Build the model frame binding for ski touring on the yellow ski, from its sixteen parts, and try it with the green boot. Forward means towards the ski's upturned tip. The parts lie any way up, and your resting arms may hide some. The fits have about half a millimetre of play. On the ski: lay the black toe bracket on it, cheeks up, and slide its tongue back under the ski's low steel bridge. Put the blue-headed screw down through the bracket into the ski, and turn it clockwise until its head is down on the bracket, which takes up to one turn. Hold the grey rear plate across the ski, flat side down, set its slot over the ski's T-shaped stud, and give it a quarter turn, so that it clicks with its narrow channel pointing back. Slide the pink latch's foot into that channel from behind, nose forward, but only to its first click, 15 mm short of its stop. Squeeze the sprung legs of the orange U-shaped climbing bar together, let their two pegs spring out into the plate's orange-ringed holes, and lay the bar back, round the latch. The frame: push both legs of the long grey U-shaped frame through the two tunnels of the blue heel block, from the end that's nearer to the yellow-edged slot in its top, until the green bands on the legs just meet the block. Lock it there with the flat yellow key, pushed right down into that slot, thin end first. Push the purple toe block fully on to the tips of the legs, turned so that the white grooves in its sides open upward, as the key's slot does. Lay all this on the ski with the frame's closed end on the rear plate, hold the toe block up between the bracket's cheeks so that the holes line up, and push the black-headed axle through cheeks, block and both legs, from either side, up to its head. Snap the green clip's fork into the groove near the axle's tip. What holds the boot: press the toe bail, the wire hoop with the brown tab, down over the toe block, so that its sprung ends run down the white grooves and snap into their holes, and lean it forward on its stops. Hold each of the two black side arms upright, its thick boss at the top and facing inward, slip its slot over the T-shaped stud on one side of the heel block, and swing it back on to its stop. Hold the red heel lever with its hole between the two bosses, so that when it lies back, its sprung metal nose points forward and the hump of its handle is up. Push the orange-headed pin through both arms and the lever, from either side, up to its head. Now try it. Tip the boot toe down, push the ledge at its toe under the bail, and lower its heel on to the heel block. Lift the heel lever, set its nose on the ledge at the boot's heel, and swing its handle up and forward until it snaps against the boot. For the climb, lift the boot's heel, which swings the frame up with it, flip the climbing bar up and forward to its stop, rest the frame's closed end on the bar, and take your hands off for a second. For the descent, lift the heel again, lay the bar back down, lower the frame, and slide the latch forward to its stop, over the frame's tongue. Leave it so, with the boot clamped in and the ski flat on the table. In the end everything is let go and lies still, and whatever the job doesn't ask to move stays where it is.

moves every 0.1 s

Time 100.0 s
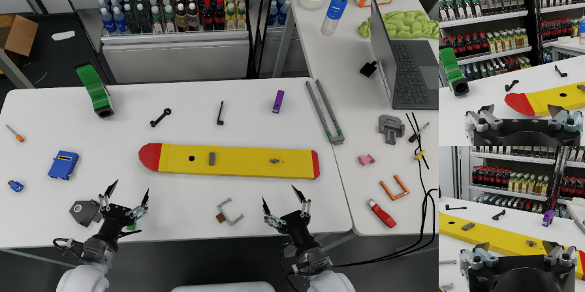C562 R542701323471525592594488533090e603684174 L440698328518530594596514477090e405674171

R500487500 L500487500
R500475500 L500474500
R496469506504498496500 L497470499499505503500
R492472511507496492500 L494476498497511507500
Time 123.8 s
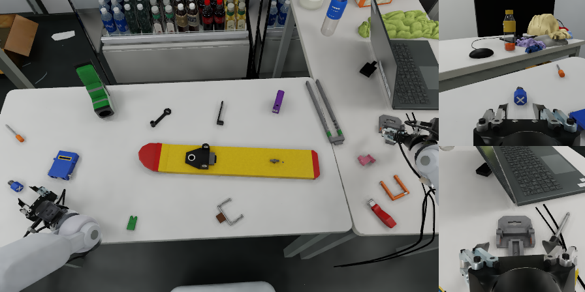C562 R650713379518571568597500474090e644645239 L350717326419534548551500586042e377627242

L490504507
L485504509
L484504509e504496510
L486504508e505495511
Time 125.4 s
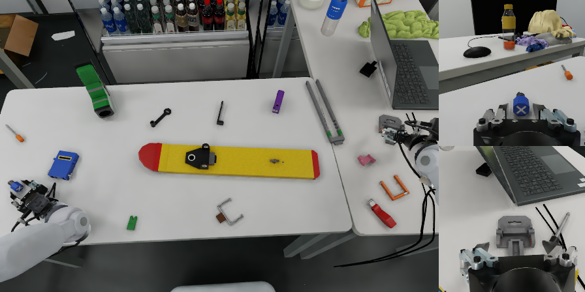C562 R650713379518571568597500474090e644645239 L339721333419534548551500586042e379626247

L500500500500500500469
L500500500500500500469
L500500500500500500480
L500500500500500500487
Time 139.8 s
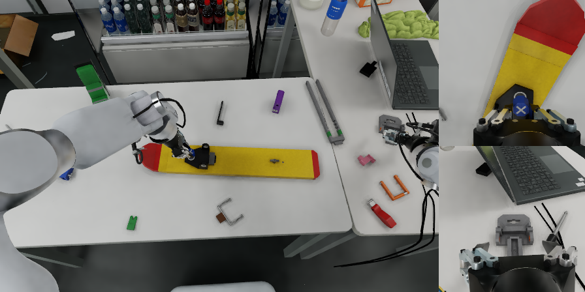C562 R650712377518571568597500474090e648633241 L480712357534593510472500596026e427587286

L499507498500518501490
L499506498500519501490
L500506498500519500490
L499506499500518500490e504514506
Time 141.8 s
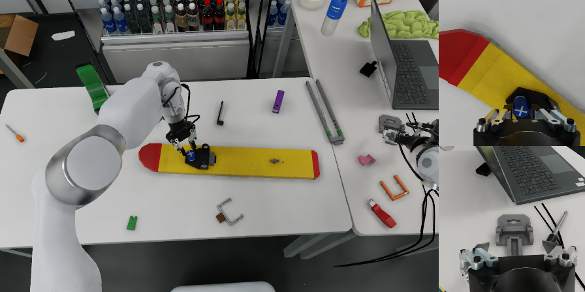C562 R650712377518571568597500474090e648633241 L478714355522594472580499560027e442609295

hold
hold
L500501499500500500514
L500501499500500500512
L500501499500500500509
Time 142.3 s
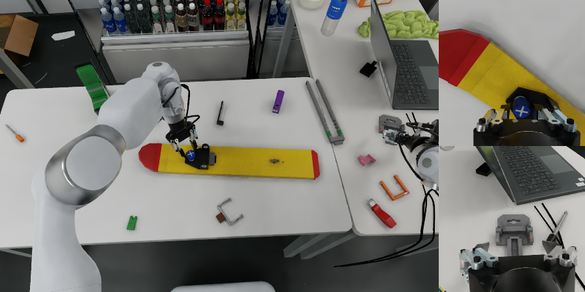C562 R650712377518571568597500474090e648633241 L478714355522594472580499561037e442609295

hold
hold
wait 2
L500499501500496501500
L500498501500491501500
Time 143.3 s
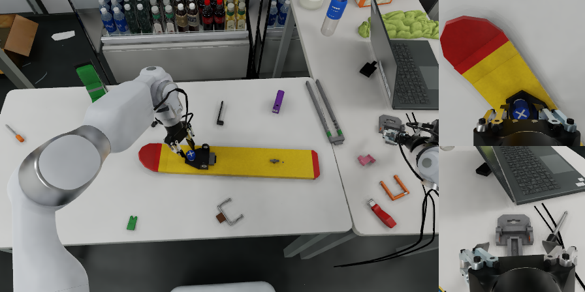C562 R650712377518571568597500474090e648633241 L478714356526595481558500581038e435604293

L505497497500483500500
L503497498500483500500
L501498499500483501500
L500499498500482501500
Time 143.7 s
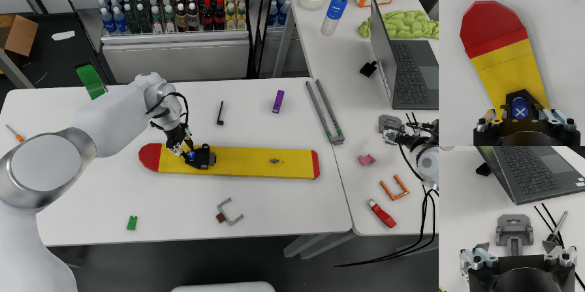C562 R650712377518571568597500474090e648633241 L478714357529595490534500594038e429601291

L502499499501482501500
L501499498500483501500
L502498497500483501500
L502498498500482501500
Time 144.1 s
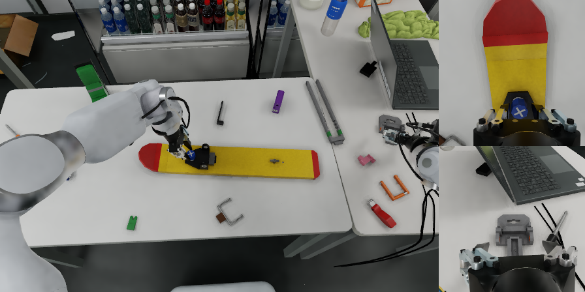C562 R650712377518571568597500474090e648633241 L478714357529596498507500600038e425598289

L502498498500483501500
L502498499500483500500
L503498499500483500500
L503498499499482501500
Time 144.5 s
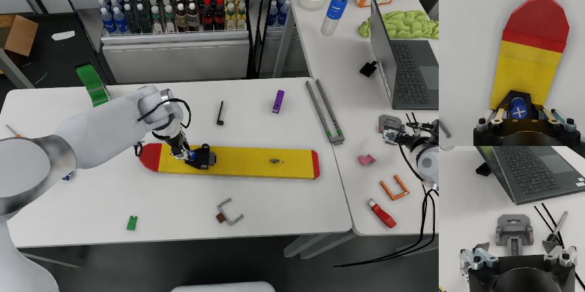C562 R650712377518571568597500474090e648633241 L478714357526596506480500598038e421597287

L504498498499482501500
L503498499500483501500
L502499499500483500500e501492499
L504500498499483500500e506490500
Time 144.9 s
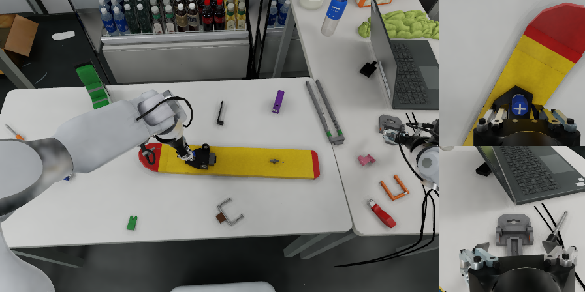C562 R650712377518571568597500474090e648633241 L479713357523596512453500589038e420596286

L499500499499483502500
L501500499499483502500
L503500498499482501500e508492501
L504501498499482500500e512487502
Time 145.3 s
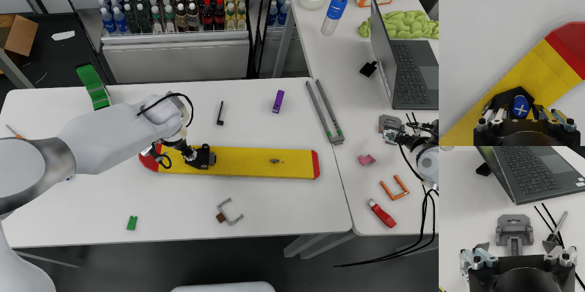C562 R650712377518571568597500474090e648633241 L479714357518597516431501572038e422594286

L499500500500483502500
L498500500499483502500
L502500499499483500500e515489502
L503501500499483500500e520485503
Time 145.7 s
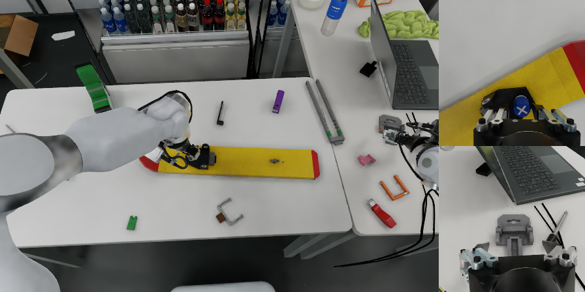C562 R650712377518571568597500474090e648633241 L479714357512598518414501551038e426591287

L497500501499483502500
L498500502499482501500
L500500502499482501500
L501500502499483501500e512496502
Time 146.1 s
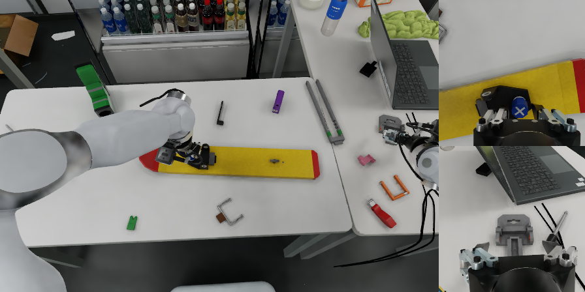C562 R650712377518571568597500474090e648633241 L479714357506598518404501526038e430589288

L502500502500486500500e510497502
L499499503500489501500
L499499502500494501500
L501499502
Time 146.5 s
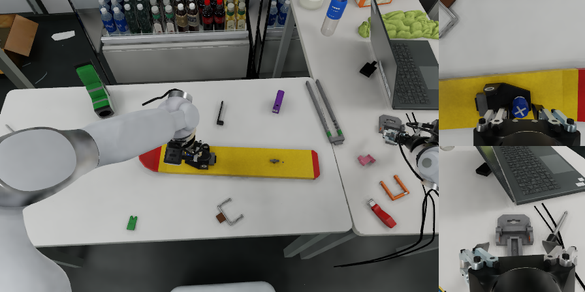C562 R650712377518571568597500474090e648633241 L478715357502598518401500514038e433588289

hold
hold
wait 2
L501499500500500500473
L500499500500500500473
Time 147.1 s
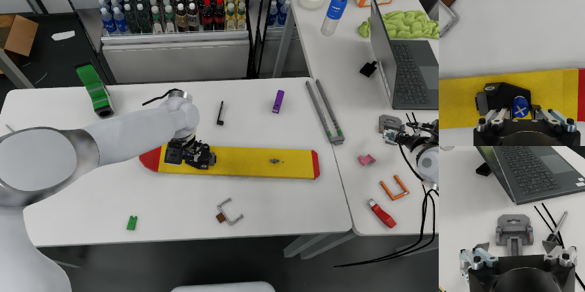C562 R650712377518571568597500474090e648633241 L479714357502598518401500513029e433588289

L500500500500500500482
L500500500500500500485
L500500500500500500485
L500500500500500500485
L500500500500505500490
L500500500500509500490
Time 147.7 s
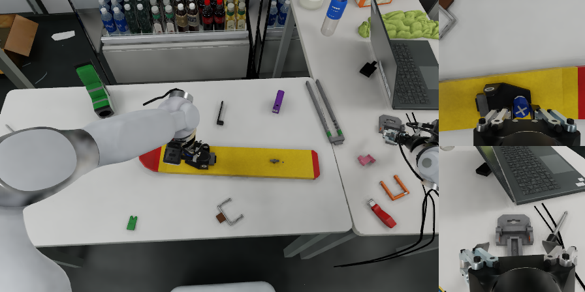C562 R650712377518571568597500474090e648633241 L479714357503598518402499518028e432588289

L500500500500513500490
L500500500500517499490
L500500500500518499490
L500500500500517500490
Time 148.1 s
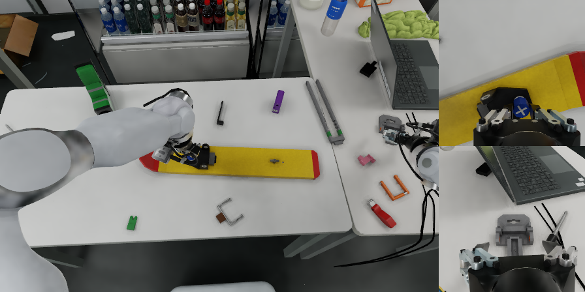C562 R650712377518571568597500474090e648633241 L479715357508598517410499543028e431588288

L500500500500517500490
L500501500499518499490e508493500
L500500500499518499490e513491501
L498500501500518501490
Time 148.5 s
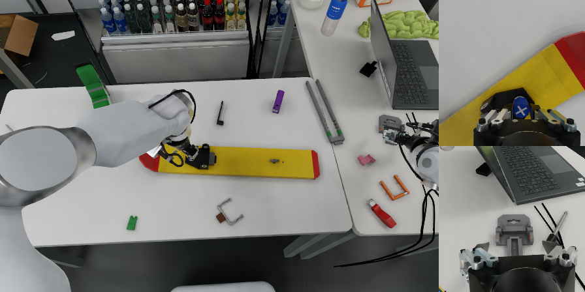C562 R650712377518571568597500474090e648633241 L479715357513598514425500566028e433587288

L499500500500518500490
L499501501500518500490
L499501501500518500490e511496501
L499500501500518500490e512496501
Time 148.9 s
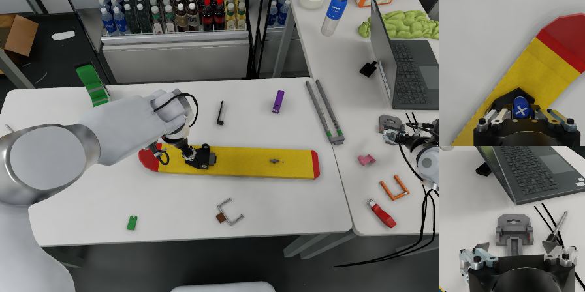C562 R650712377518571568597500474090e648633241 L479715357516598510446500584027e436586289

L499500501500518501490
L499500501500518500490
L499501501500518500490
L499501501500517500490
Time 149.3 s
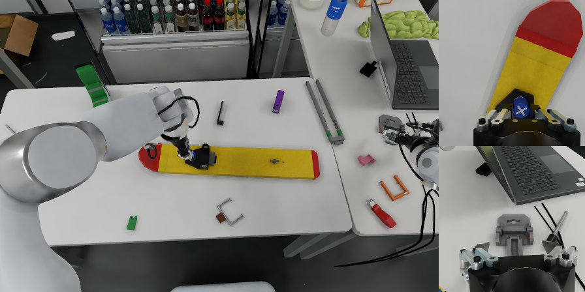C562 R650712377518571568597500474090e648633241 L479715356518598505471500596027e439586290

L499500501501517500490e494509502
L499500501500518500490e491510502
L500500501500518499490
L500501502500518500490
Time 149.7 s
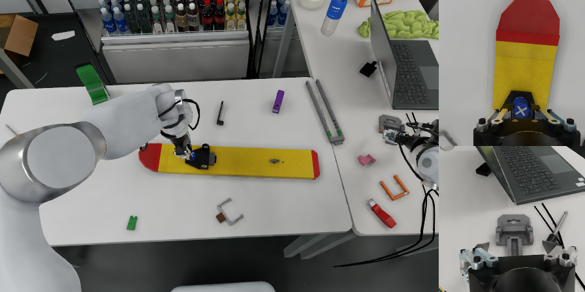C562 R650712377518571568597500474090e648633241 L479715356519598500499500600027e438589290

L499501502500517500490
L499501502500518500490e498509502
L499501501500518500490e496511502
L501500502500517500490
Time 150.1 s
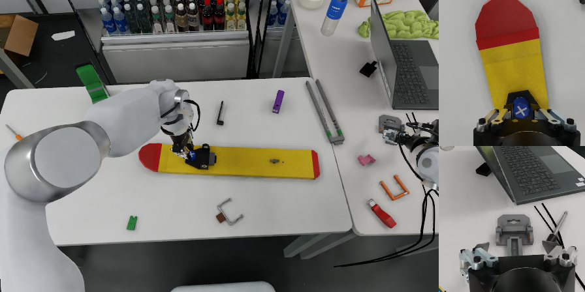C562 R650712377518571568597500474090e648633241 L479715356519598495527500596027e439591291

L500501502500518500490
L500501502501518500490
L499501502501517500490e497510502
L500501501500518500490e496512502
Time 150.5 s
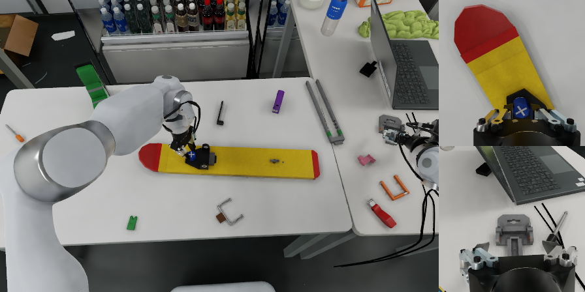C562 R650712377518571568597500474090e648633241 L479715356516598490552500585027e440594292

L501501502500517499490
L500501502500517500490
L500501501500518500490
L500501502500518500490e497512502
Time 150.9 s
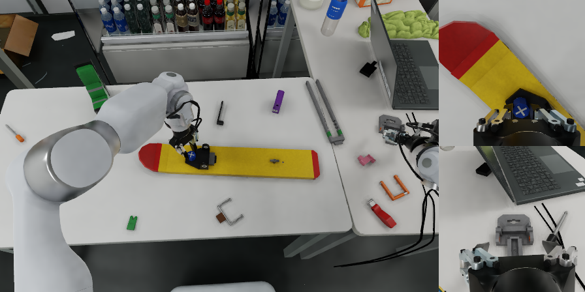C562 R650712377518571568597500474090e648633241 L479715356513598486574500568027e441597293

L500501502500518500490e494514502
L501501501500517499490
L500501501501513499490
L500501501501511500490
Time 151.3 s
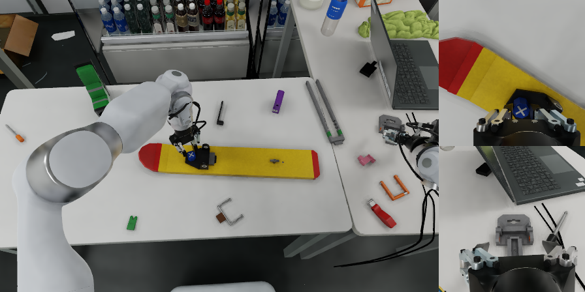C562 R650712377518571568597500474090e648633241 L478715356510598483587499549027e440600294

L500500501500506500490e495510501
Le493510500
hold
hold
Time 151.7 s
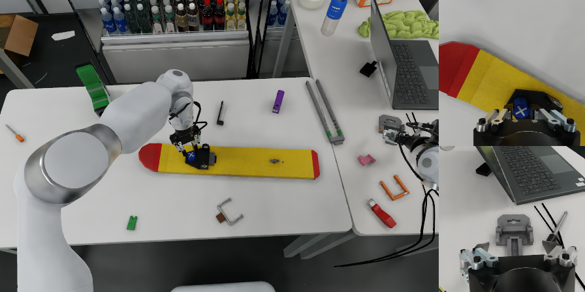C562 R650712377518571568597500474090e648633241 L478715356509598483589500545027e439602294

hold
hold
L500501501500499500514
L500500501500500500512
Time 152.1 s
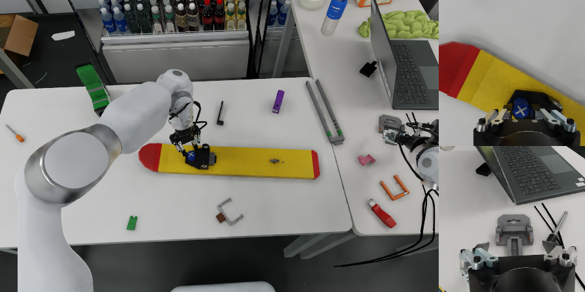C562 R650712377518571568597500474090e648633241 L478715356509598483589500546033e439603294

L500500501500500500508
L501501499
hold
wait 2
L500500499500496500500
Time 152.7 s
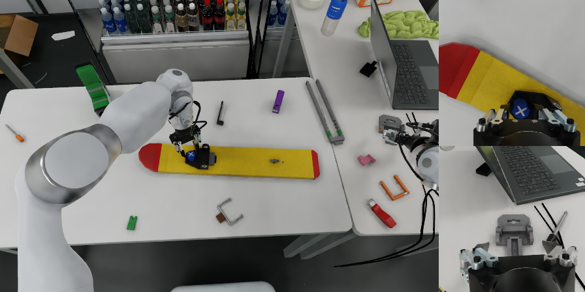C562 R650712377518571568597500474090e648633241 L478716356509598483588500547037e439603294

L500499499500491500500
L499498499500487500500
L499497500500484500500e486502497
L499497500500482500500e485503497
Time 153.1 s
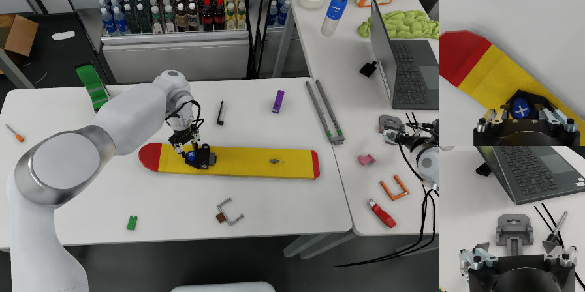C562 R650712377518571568597500474090e648633241 L478715356512598486576500565037e436603293

L501498499500482499500
L501499498500483499500
L501498500500482500500
L500498501500482500500
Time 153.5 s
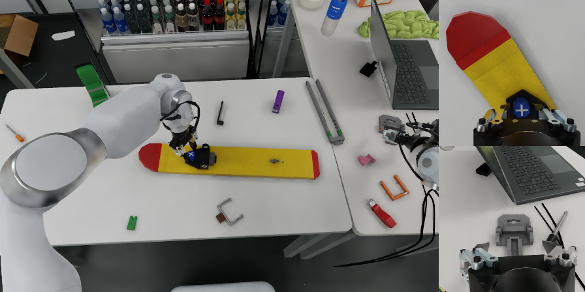C562 R650712377518571568597500474090e648633241 L479715356516598490556500583037e432602292

L500498500500482500500
L499497500500482500500
L501497500500483500500
L501498500500482499500
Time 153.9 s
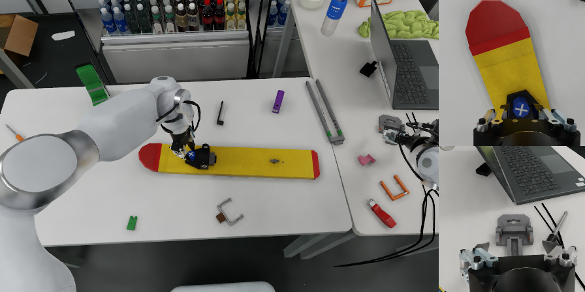C562 R650712377518571568597500474090e648633241 L479715356518598494531500595037e429601291

L500498500500482499500
L499498500500482500500
L501498500500482500500
L501498500500483500500
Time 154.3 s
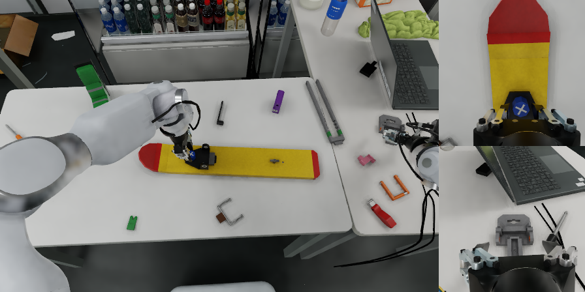C562 R650712377518571568597500474090e648633241 L479715356519598499504500600037e425601289

L500498500500483500500
L500498500500482500500
L501499499500482500500
L501500498500482499500
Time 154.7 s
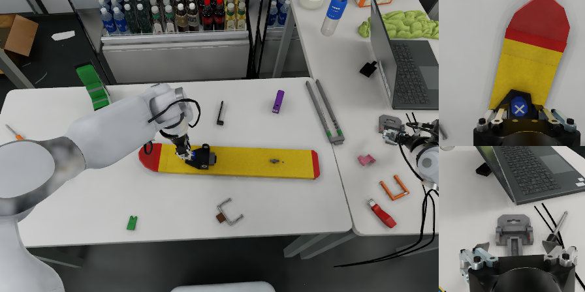C562 R650712377518571568597500474090e648633241 L479714357518598505477500597037e422602288

L501500498500483499500e499493498
L501500499500483500500e503489500
L497499500500483502500
L498500499500482501500
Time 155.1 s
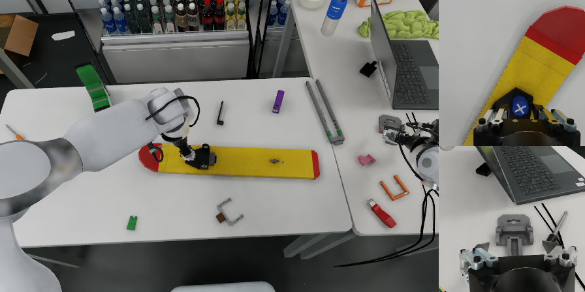C562 R650712377518571568597500474090e648633241 L479714357516598510451500587037e422600288

L501501499500482499500e506488500
L501501499499483500500
L495499501500483502500
L496500501500482501500
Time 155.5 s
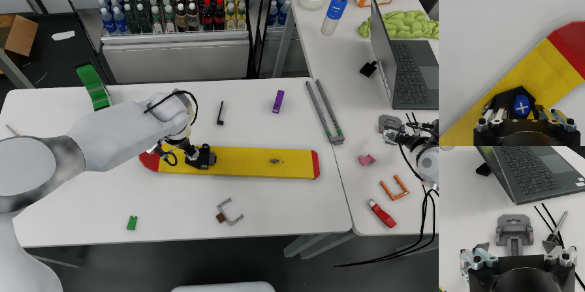C562 R650712377518571568597500474090e648633241 L480715357514598513429501571037e424596288

L497500500500483501500e509487500
L498500500500483501500e511487501
L498500501501483501500
L497500501501483501500
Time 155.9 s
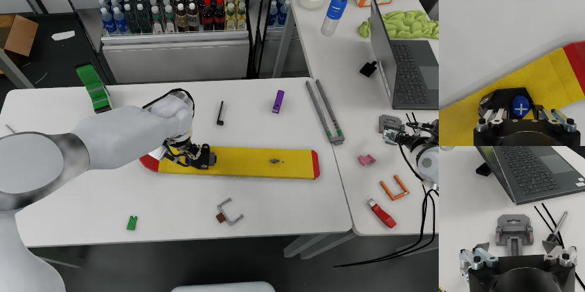C562 R650712377518571568597500474090e648633241 L479715357510598516413500549037e428592288

L499500499500483500500e512490501
L501499500500486500500e514488501
L497499502500489502500
L497500501500494501500
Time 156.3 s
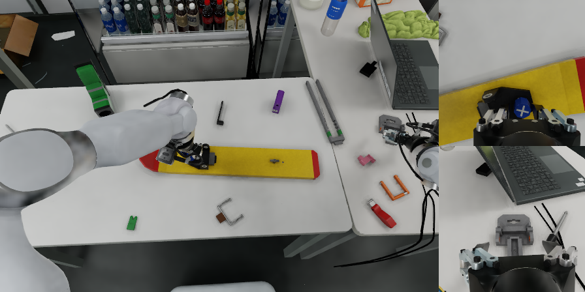C562 R650712377518571568597500474090e648633241 L479716357506598517405501532037e431590289

L498499502
L498499502
L499499502
L499499501
L498499501
L499499501
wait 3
L500500500500500500473
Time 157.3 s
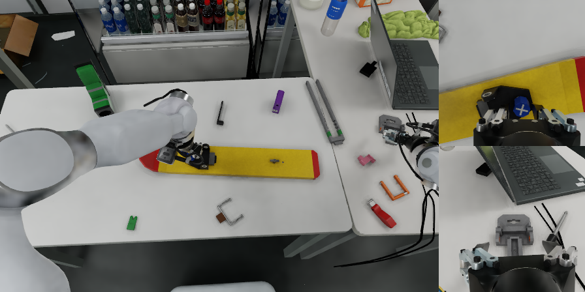C562 R650712377518571568597500474090e648633241 L479715357506598518405500531033e431589289

L500500500500500500473
L500500500500500500483
L500501500500500500485
L500501500500500500485
L500500500500500500485
L500500499500505500490
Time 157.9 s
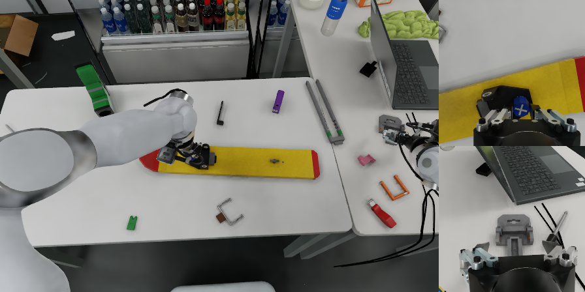C562 R650712377518571568597500474090e648633241 L479715357506598518406500533027e431589289

L500501499500509500490
L500501500500513500490
L500501500500517500490e506494500
L500501500499518500490e510492500
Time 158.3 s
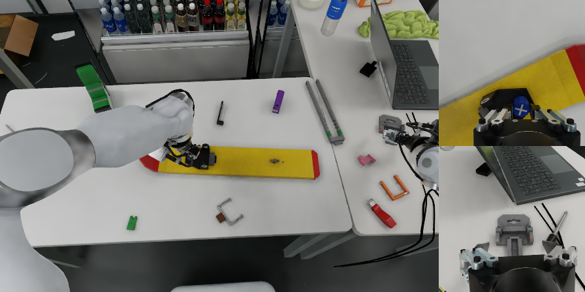C562 R650712377518571568597500474090e648633241 L479715357510598516415500553027e432588288

L499501500500518500490
L499501500500518500490
L499501500500518500490e510494501
L499501500500518500490e513493501
